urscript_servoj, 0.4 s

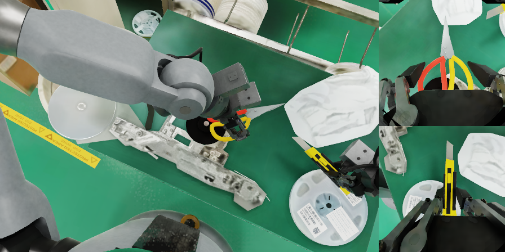R joints -73 -52 14 122 85 -5 -34, 355 -268 58, 18 36 -92, 90 -44 0, 26. L joints 121 61 -87 -120 -128 28 -25, 413 -38 44, 29 -40 -87, -80 -60 1, 96. Camera 125 -8 780, 28 11 -95, 35 -94 0
servoj([-1.2753, -0.9134, 0.2452, 2.1266, 1.4794, -0.0863, -0.5915]) # right
rq_move(188) # right
servoj([2.1071, 1.0639, -1.5097, -2.0917, -2.2381, 0.4854, -0.4324]) # left
rq_move(5) # left

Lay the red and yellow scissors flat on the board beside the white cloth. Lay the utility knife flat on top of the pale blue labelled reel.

servoj([-1.1220, -0.8725, 0.0342, 2.1708, 1.2494, 0.0625, -0.6903]) # right
rq_move(255) # right
servoj([2.0761, 1.2038, -1.4898, -2.0237, -2.0738, 0.4837, -0.1781]) # left
rq_move(74) # left
